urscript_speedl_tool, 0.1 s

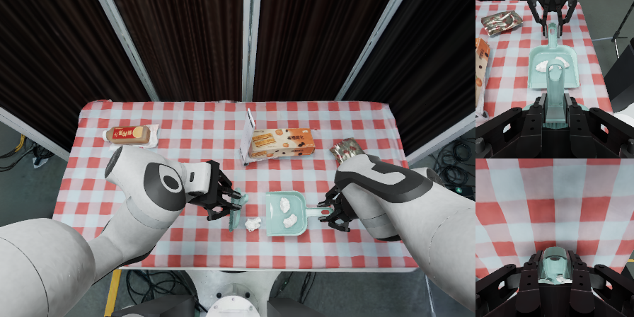R 256 808 168, -42 91 2, -3 1 -100, 31. L -10 705 176, 69 72 -5, -6 -2 -100, 20. Camera 886, 0 92 39, 100 0 0

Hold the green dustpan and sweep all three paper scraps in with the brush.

speedl(in_tool([0.014, 0.001, 0.036, 0.00, 0.22, 0.01]), a=5) # right
rq_move(255) # right
speedl(in_tool([0.010, 0.021, 0.012, 0.02, 0.02, -0.03]), a=5) # left
rq_move(255) # left
